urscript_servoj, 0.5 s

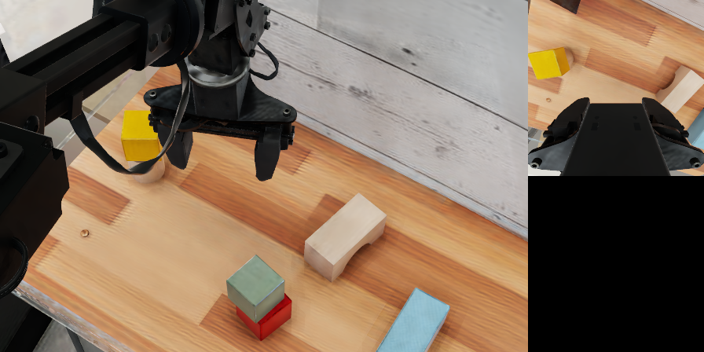R joints 11 12 18 1 61 -12, 311 52 93, 0 -1 -100, 36 -93 1, 54. Camera 16 -159 609, 47 28 -83, 52 -86 0
servoj([0.1897, 0.2096, 0.3159, 0.0190, 1.0668, -0.2081])
rq_move(11)

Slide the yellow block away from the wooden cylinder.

servoj([0.3386, 0.2700, 0.2292, 0.0357, 1.0985, -0.1700])
rq_move(8)
